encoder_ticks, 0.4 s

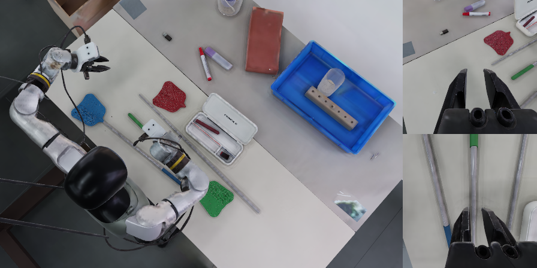R joints -69 -18 61 -14 25 92 40, 221 16 41, 0 17 -99, 100 -7 -2, 16. L joints -6 104 -24 17 -78 5 -51, 288 321 155, 63 -43 -65, -56 -83 1, 22. Camera 65 -269 1431, 19 16 -97, 65 -76 1
1263,1840,2742,1887,2335,3092,2507,16,1974,3231,1770,2243,1161,2103,1465,22

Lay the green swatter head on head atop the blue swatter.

1292,1838,2755,1892,2326,3072,2487,17,1975,3232,1770,2243,1158,2099,1466,24
